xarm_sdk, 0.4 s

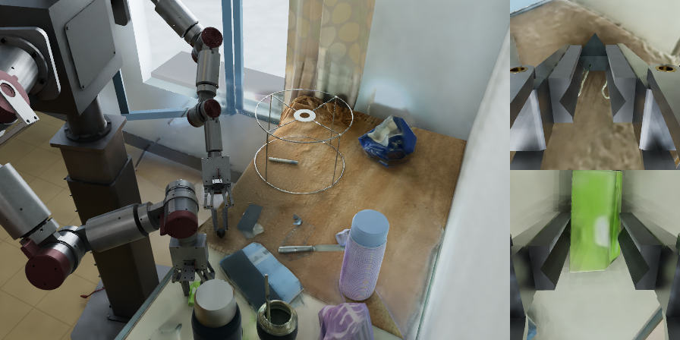R 360 -342 16, 0 2 -100, -99 -17 -1, 32. L 371 -123 30, 24 -71 -66, -95 -32 0, 16. Camera 650 -1019 1041, -15 75 -65, 98 19 0
right.set_servo_cartesian([360.0, -342.3, 16.3, -179.6, 0.8, -80.1])
right.set_gripper_position(334)
left.set_servo_cartesian([370.8, -123.2, 30.4, 179.6, -48.6, -71.2])
left.set_gripper_position(166)

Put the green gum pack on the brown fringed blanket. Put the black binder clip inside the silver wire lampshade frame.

right.set_servo_cartesian([359.3, -342.4, 24.1, -179.6, 0.8, -80.1])
right.set_gripper_position(0)
left.set_servo_cartesian([368.1, -120.6, 37.3, 179.7, -48.6, -71.2])
left.set_gripper_position(0)
